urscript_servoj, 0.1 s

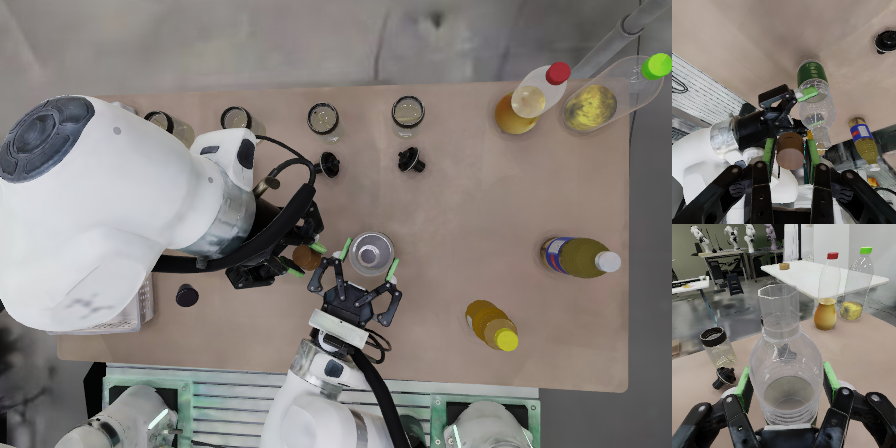R joints 45 -10 14 -152 -86 106 142, 414 -172 170, 90 -39 -22, -40 -92 1, 71. L joints -18 16 -27 -80 -17 96 -86, 414 -88 303, -28 -30 -91, 72 -69 1, 33. Camera 449 -206 852, 1 14 -99, 0 -99 -14
servoj([0.7818, -0.1797, 0.2488, -2.6449, -1.5030, 1.8508, 2.4706]) # right
rq_move(34) # right
servoj([-0.3188, 0.2745, -0.4754, -1.3962, -0.2932, 1.6708, -1.4961]) # left
rq_move(154) # left

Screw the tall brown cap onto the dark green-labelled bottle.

servoj([0.7934, -0.1716, 0.2625, -2.6684, -1.5652, 1.8855, 2.5122]) # right
rq_move(159) # right
servoj([-0.4171, 0.3352, -0.4768, -1.3007, -0.1171, 1.6525, -1.6068]) # left
rq_move(255) # left
